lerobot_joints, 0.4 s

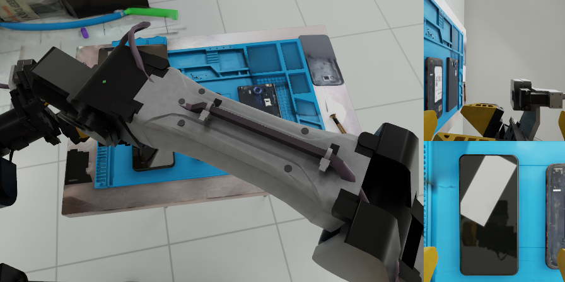R joints 64 145 139 -69 21 53, 295 150 96, 43 6 -90, 14 -99 0, 93. L joints 18 104 19 86 74 -92, 318 245 148, 55 -83 0, 2 1 100, 93. Camera 66 31 556, 40 2 -92, 3 -100 -1
{"right_j1.pos": 63.6, "right_j2.pos": 144.6, "right_j3.pos": 138.5, "right_j4.pos": -69.3, "right_j5.pos": 21.4, "right_j6.pos": 52.9, "right_grip.pos": 99, "left_j1.pos": 17.7, "left_j2.pos": 104.2, "left_j3.pos": 18.7, "left_j4.pos": 86.3, "left_j5.pos": 74.3, "left_j6.pos": -91.9, "left_grip.pos": 99}

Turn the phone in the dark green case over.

{"right_j1.pos": 63.5, "right_j2.pos": 144.5, "right_j3.pos": 138.2, "right_j4.pos": -69.5, "right_j5.pos": 21.5, "right_j6.pos": 53.2, "right_grip.pos": 100, "left_j1.pos": 17.7, "left_j2.pos": 104.2, "left_j3.pos": 18.7, "left_j4.pos": 86.3, "left_j5.pos": 74.3, "left_j6.pos": -91.8, "left_grip.pos": 100}
